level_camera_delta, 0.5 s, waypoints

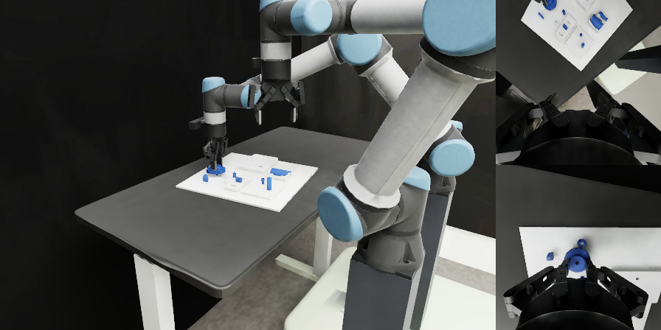R -114 475 1226, 1 100 0, 46 0 89, 31. L 74 239 931, 3 100 -3, 98 -2 22, 85. Camera 527, 0 37 93, 100 0 0

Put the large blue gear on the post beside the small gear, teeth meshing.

R500503500500500500469 L500500500
